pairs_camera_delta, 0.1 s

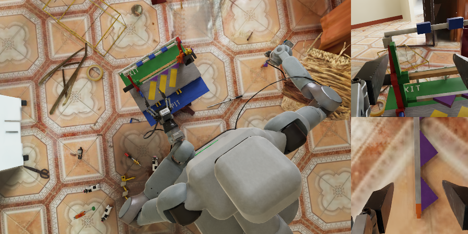R 607 -376 1500, 17 -16 97, 74 67 -2, 55. L -106 -107 1036, -48 -87 10, 87 -47 15, 70. Camera 1533, 0 -5 -100

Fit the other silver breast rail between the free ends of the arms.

R: position x=+3 y=+0 z=+3 rotation rx=-0.2 ry=-0.4 rz=+1.0 grip=+1 | L: position x=+0 y=+0 z=+0 rotation rx=+0.1 ry=+0.0 rz=+0.1 grip=+1
